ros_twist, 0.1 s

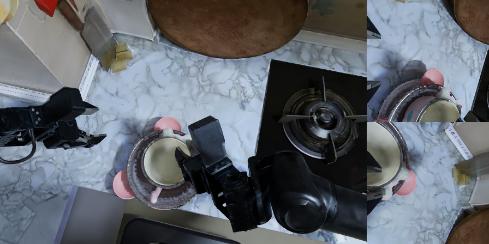R 313 53 132, 47 49 -73, 62 -77 -11, 31. L 329 274 133, 40 -46 -79, -84 -52 -12, 58. Camera 167 33 782, 31 7 -95, 21 -98 0

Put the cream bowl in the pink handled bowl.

right_twist: {linear: {x: 0.011, y: -0.011, z: 0.075}, angular: {x: 0.01, y: -0.06, z: 0.01}}
right_gripper: {position: 0.059}
left_twist: {linear: {x: 0.000, y: 0.000, z: 0.000}, angular: {x: 0.00, y: 0.00, z: 0.00}}
left_gripper: {position: 0.059}
